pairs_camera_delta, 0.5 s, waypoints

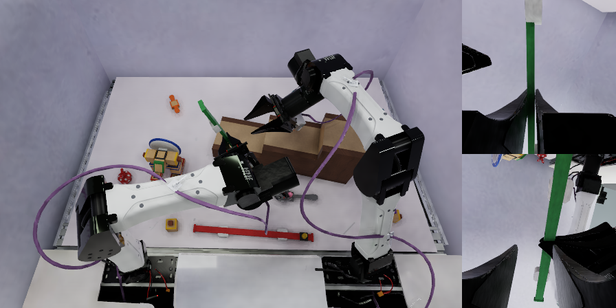R 58 -77 716, -78 49 40, 39 87 -31, 40. L -7 -35 679, -15 -50 86, -88 45 11, 7. Camera 836, -2 -51 -86

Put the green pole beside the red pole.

R: position x=-6 y=+15 z=-5 rotation rx=-1.1 ry=+1.7 rz=-0.9 grip=+2 | L: position x=+4 y=-5 z=+1 rotation rx=+4.8 ry=-2.8 rz=-0.2 grip=-7
